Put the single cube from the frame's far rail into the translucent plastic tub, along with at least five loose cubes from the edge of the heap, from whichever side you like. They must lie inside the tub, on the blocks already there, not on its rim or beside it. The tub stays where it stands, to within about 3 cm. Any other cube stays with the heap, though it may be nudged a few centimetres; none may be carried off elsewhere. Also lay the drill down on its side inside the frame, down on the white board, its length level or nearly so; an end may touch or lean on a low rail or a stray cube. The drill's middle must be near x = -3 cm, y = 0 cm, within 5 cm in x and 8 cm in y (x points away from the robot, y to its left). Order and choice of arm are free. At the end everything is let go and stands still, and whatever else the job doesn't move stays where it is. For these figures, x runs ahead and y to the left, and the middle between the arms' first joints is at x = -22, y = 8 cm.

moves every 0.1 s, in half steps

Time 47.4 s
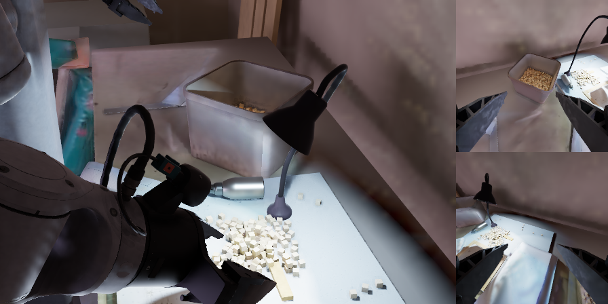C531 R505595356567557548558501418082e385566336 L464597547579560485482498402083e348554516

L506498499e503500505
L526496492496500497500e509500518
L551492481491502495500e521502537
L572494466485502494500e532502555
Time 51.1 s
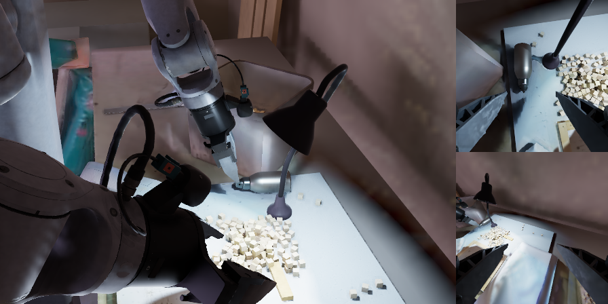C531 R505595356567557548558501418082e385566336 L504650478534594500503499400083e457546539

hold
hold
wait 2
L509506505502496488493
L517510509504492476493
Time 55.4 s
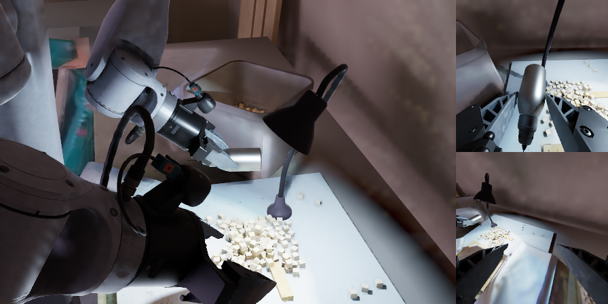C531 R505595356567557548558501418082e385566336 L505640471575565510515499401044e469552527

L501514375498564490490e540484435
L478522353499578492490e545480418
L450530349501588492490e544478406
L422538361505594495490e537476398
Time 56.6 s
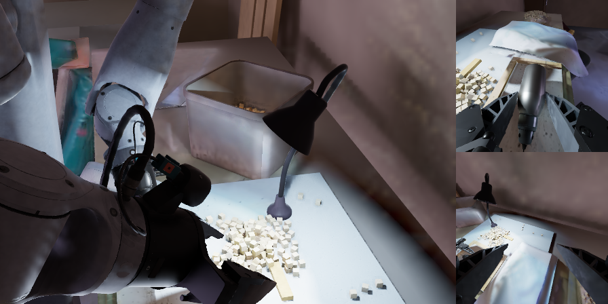C531 R505595356567557548558501418082e385566336 L472656422530566431408500460044e483544488

hold
hold
L500510500
L500520500
L498524500
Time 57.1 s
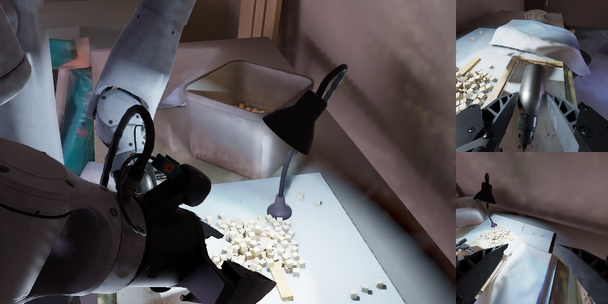C531 R505595356567557548558501418082e385566336 L473659422530566431408500460044e483546487

L498522500
L498516500e500520512
L496512499e500516514
L500504498500498502517
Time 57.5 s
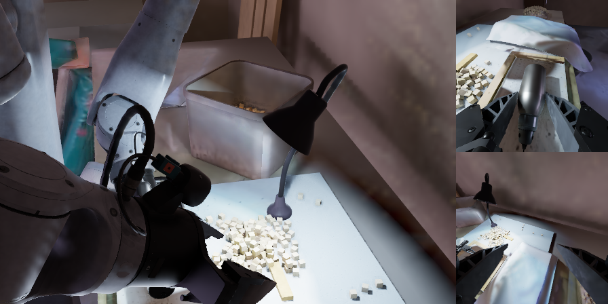C531 R505595356567557548558501418082e385566336 L472662422530566431408500461044e483549488

L500500498500498502517
L500500500500498500515
hold
hold
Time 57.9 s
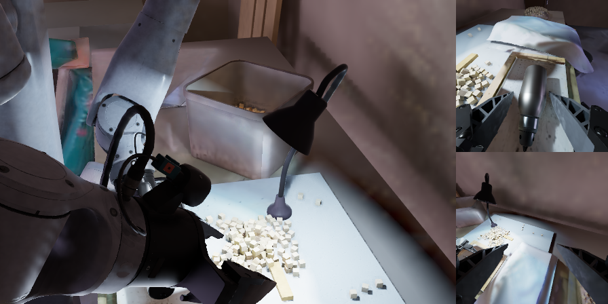C531 R505595356567557548558501418082e385566336 L473661422530566431408500460059e483548489

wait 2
L500486500
L500472500
L502450498
L504436499
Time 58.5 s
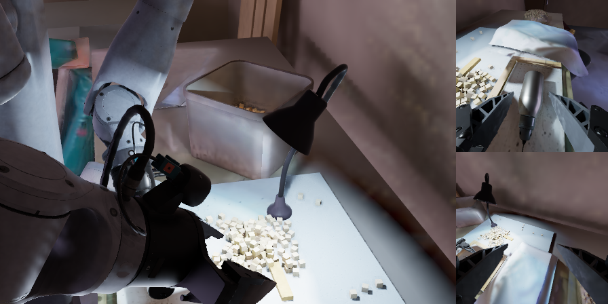C531 R505595356567557548558501418082e385566336 L472655422530566431408500460059e483543490

L504436499500500498470
L504442499500500498470
L502466500498502500482
L504486499
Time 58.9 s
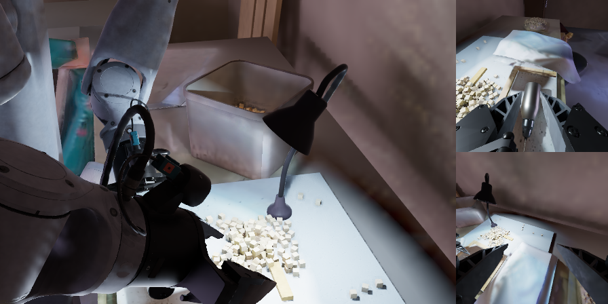C531 R505595356567557548558501418082e385566336 L472646422529566431408499461030e481534492

L504498501
L504500503
L504500503
L504500501
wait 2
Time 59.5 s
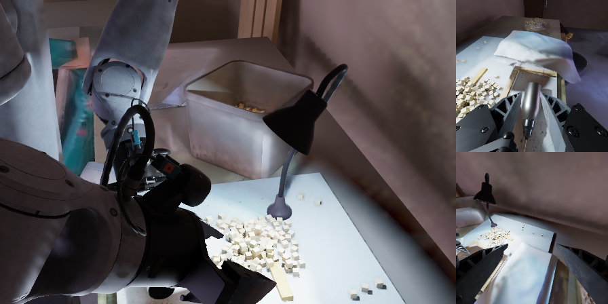C531 R505595356567557548558501418082e385566336 L472646422529566431408500461030e481534492

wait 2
L509500497500496500500e500502500
L526500492500486498500e502508500
L547500483500474498500e504520503
L562500477498462500500e505530507
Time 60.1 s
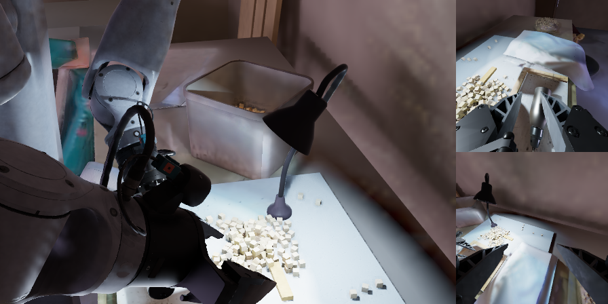C531 R505595356567557548558501418082e385566336 L480646421540566437415501448030e481536492

L574500479497450504500e507538507
L573504485499442508500e507544509
L568504492500438512500e507550509
L552508502501436518500e504552511
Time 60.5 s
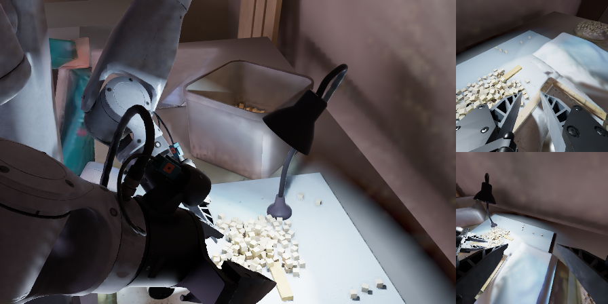C531 R505595356567557548558501418082e385566336 L495648420559570460445498417030e482544494

L535510511502434525500e502552510
L514514516505436531500e500552510
L491514517507442535500e499550510
L476510515505448537500e497546510
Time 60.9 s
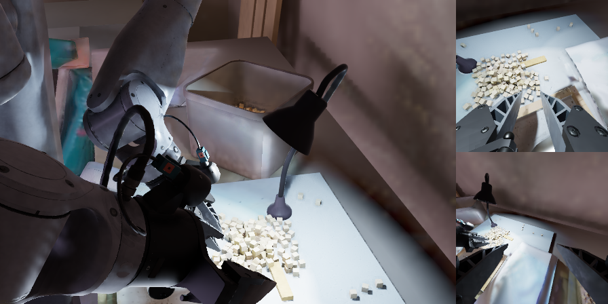C531 R505595356567557548558501418082e385566336 L496651426552585491488497401030e482554496

L464506511505456537500e497542508
L463502507503466533500e497534508
L467500501502476527500e497526506
L478500499502486516500e497518504
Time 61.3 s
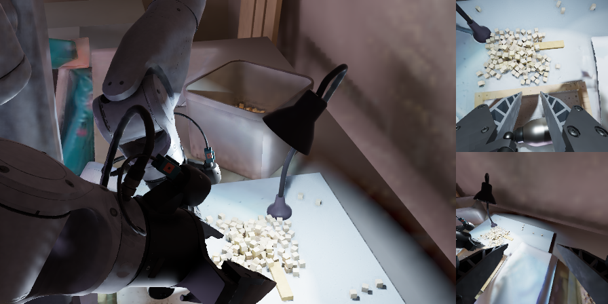C531 R505595356567557548558501418082e385566336 L490652428534594504510500401030e482560497

L490500497499494506500e498508502
L496500497
hold
hold
hold
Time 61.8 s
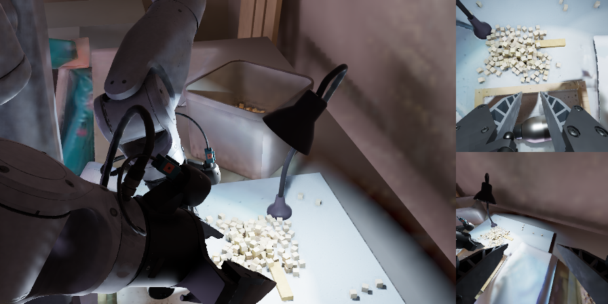C531 R505595356567557548558501418082e385566336 L489652427532595504512500401030e482561497

L505504493500504502484
L512508488500508502484
L517510484500506500490
L515510482500506500500e505484479
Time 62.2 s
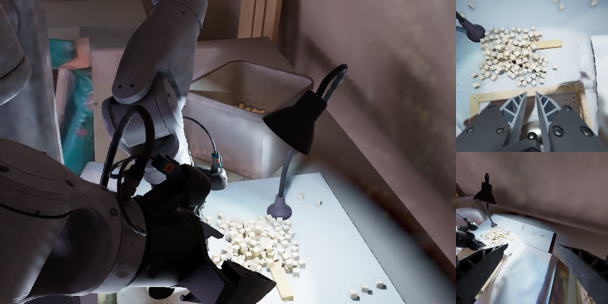C531 R505595356567557548558501418082e385566336 L491653425531595502508500400014e482561496

L515512484500508502500e505484479
L520512489502510500500
L518514489502508500500
L514514486500508500500
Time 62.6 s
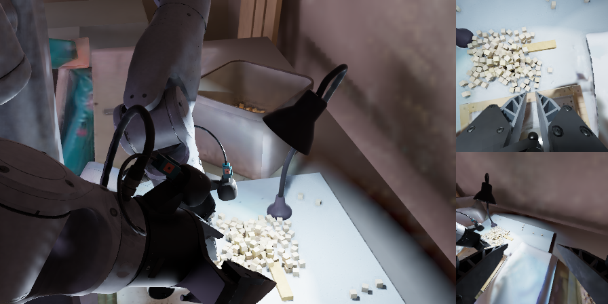C531 R505595356567557548558501418082e385566336 L495655422531595501502500400014e482559493

L512516486500508502500
L512518488502508502500
L511520492502506502500
L509522493500508502500
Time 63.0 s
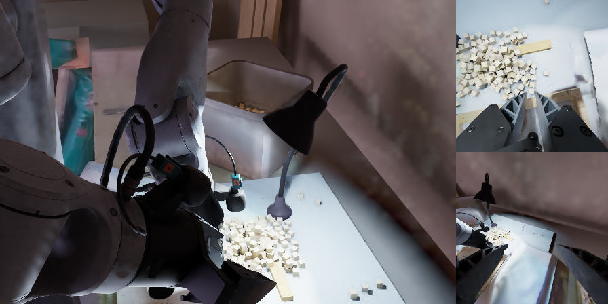C531 R505595356567557548558501418082e385566336 L498658420530596499497500400014e482561491

L509524497
L506526499
L502522498
L500520498
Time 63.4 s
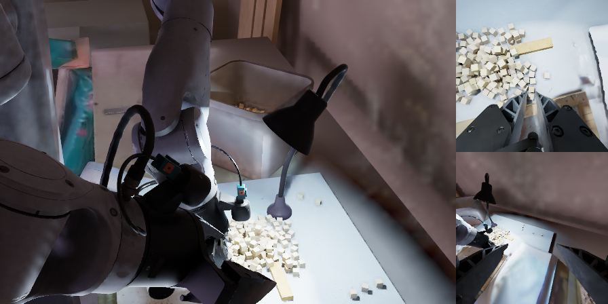C531 R505595356567557548558501418082e385566336 L499663420529596498496500400014e482563490

L500512498500500500486
L498506500500500500486
L498502500500500500492
L498502500502500500492
L498502500502502500492
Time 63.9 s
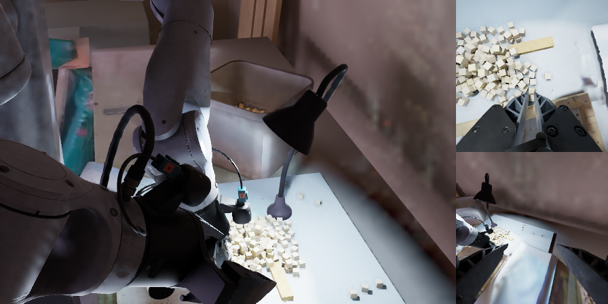C531 R505595356567557548558501418082e385566336 L500663420529596499496500400008e482563491

L494476497
L490450499
L487432534498506500492
L483430572498510500492
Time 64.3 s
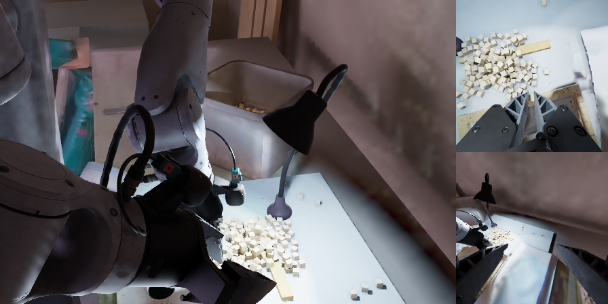C531 R505595356567557548558501418082e385566336 L496654424528596498493500400008e482557496

L487432597502510500492
L494430596500512500492
L502430597500512502492
L509430600500510500492
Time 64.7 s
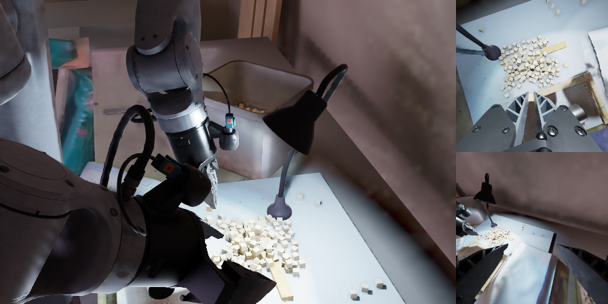C531 R505595356567557548558501418082e385566336 L494641443526596495483500401008e475544517

L515430599500510500492
L517432600502510500492
L526432599502510500492
L526432599500510500492
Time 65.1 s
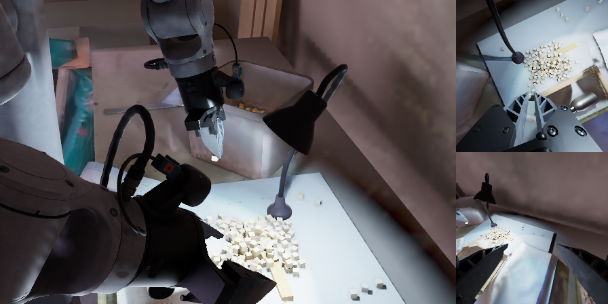C531 R505595356567557548558501418082e385566336 L497628462524597493473500404008e460535534

L532430598500508500492
L532430598500508500492
L525456560
L515484522
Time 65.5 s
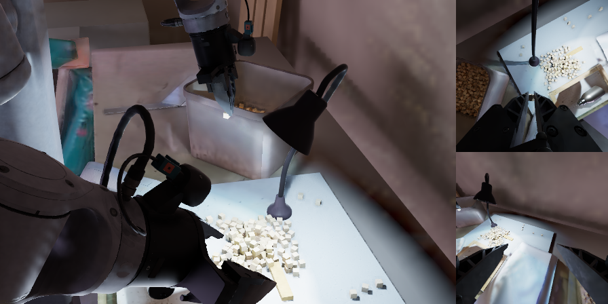C531 R505595356567557548558501418082e385566336 L502618476523597492469500405008e446532544

hold
hold
L520498529500486498493e491502507
L558496602501450494492e467508519
L585496691501408492493e440514534
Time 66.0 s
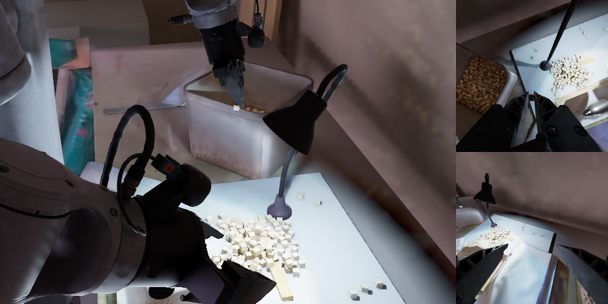C531 R505595356567557548558501418082e385566336 L509618490527596498492500400008e442533546

L570500749501386494493e426520537
L528506743498394498493e429522532
L499508670498428502493e448518521
L495504576500468502493e478508509
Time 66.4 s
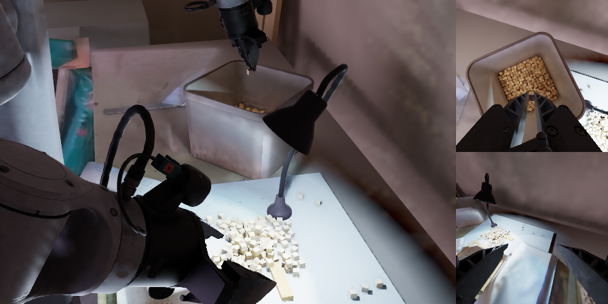C531 R505595356567557548558501418082e385566336 L514619529524596514550500414008e431536552

L499500518500492500493
hold
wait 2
L502520502e506504499
L509572505500496500493e525516496
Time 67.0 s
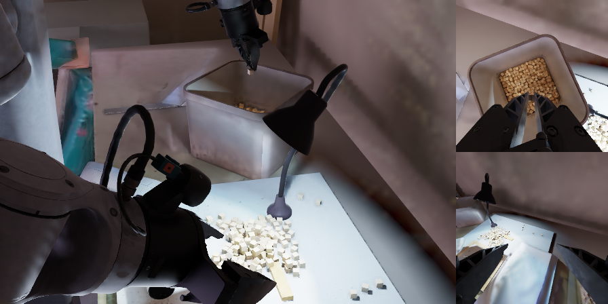C531 R505595356567557548558501418082e385566336 L516622530525596514553499415008e432538552

L509632507e548532491
L499668506e559544487
L488662502501504506493e555548486
L484616500501504504493e536538489
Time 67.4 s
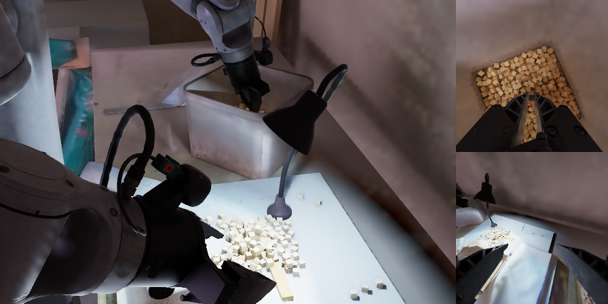C531 R505595356567557548558501418082e385566336 L516650531524596514553499415008e440545550

L488552498e517518494
L496512499
hold
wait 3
L502500498500500500514
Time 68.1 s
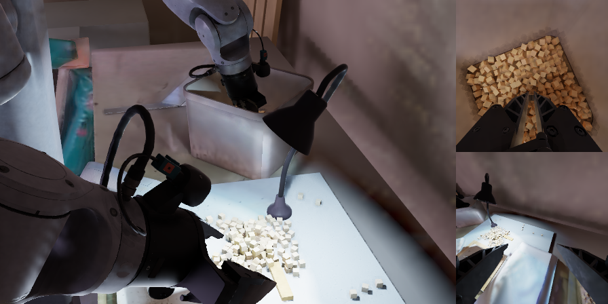C531 R505595356567557548558501418082e385566336 L515654531524596514552500415009e442546549

L502498498500500500510
L500496500500500500507
L500492500
L496450497
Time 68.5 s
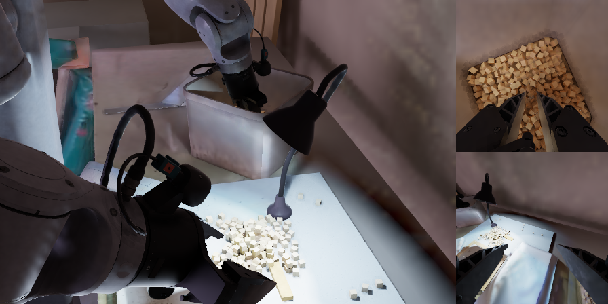C531 R505595356567557548558501418082e385566336 L515652531523596515552501415018e441545549

L496410497
L505384497
L505380497
L503378496
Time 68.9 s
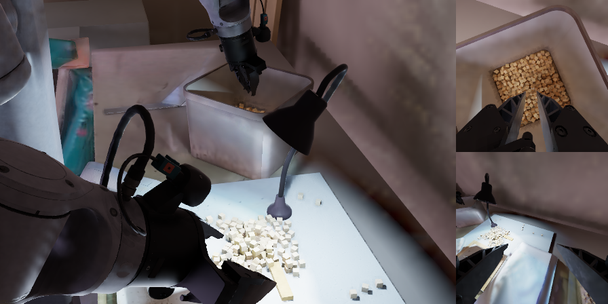C531 R505595356567557548558501418082e385566336 L514631531522596515552501415018e434539551

L502378498
L489398464
L476418430
L482456445
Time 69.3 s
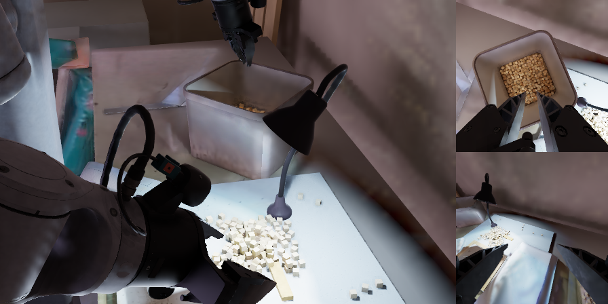C531 R505595356567557548558501418082e385566336 L511613523523596515553500415018e429535552

L497482479
hold
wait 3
L503502492502502500500e507498497
L509508469504506501500e528492490
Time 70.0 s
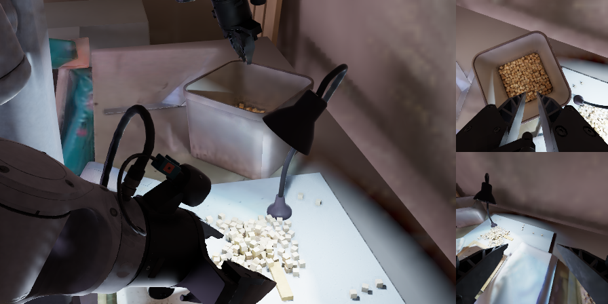C531 R505595356567557548558501418082e385566336 L511612520524596515552501414018e431534551

L515522438508512499500e556486478
L517534403510518498500e580486465
L509548370510524498500e600490450
L497560342509530497500e613500434
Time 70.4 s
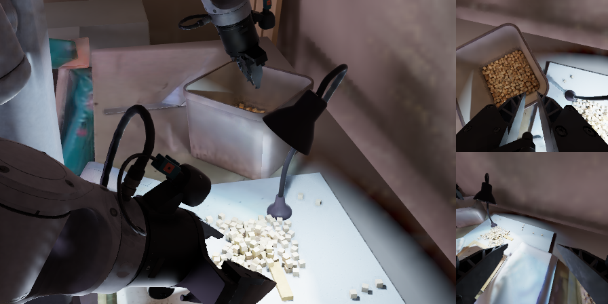C531 R505595356567557548558501418082e385566336 L515619500529594519542505409018e447532543

L480568321504534499500e617510420
L460570310498536498500e613522410
L440564309494536497500e601532406
L424556321490534500500e585538408
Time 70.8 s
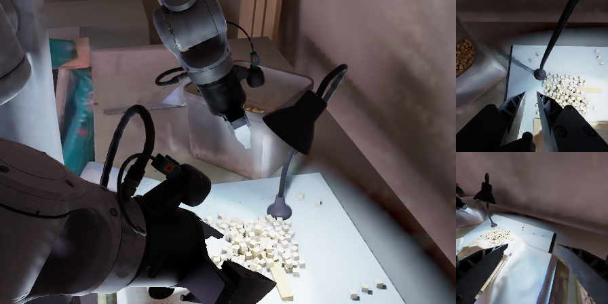C531 R505595356567557548558501418082e385566336 L507631464535593510521502402018e467535527

L420546344488530502500e565538417
L431532382490522500500e546532434
L452518428492514501500e527520457
L476508468496506501500e511508483
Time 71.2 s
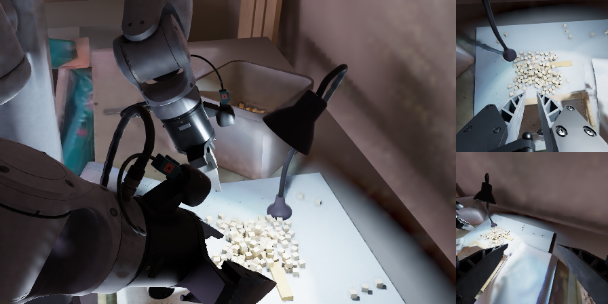C531 R505595356567557548558501418082e385566336 L496637444536593499508496400018e476540515

L495502493
hold
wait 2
L503510492502498502500e506510489
L510534475501490504500e519534464
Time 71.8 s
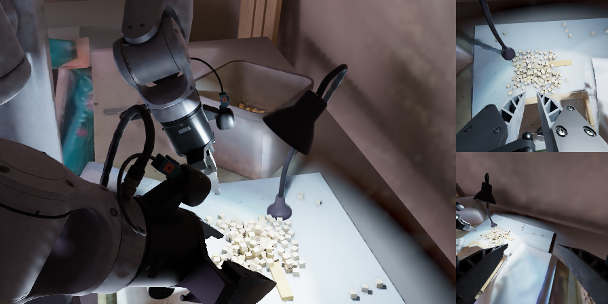C531 R505595356567557548558501418082e385566336 L496638442535594500510496401018e477543512

L514562449503482507500e532562434
L505580428503476509500e534584410
L491582414500476510500e525590401
L478572420500480512500e511580411
